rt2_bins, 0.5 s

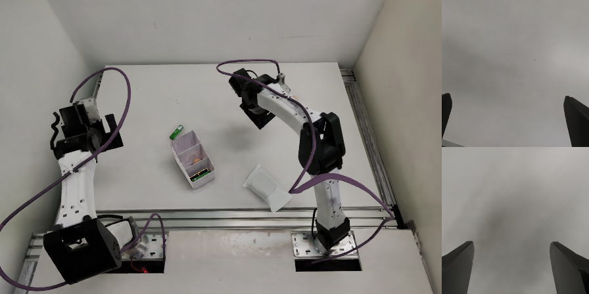R 425 -108 119, 43 -35 -83, -79 -59 -16, 63. L 280 402 188, 65 23 -73, 30 -95 -3, 90. Camera -175 21 939, 50 0 -86, -1 -100 -1

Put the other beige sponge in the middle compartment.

0 166 90 121 85 110 118 80 128 128 128 128 128 128 2
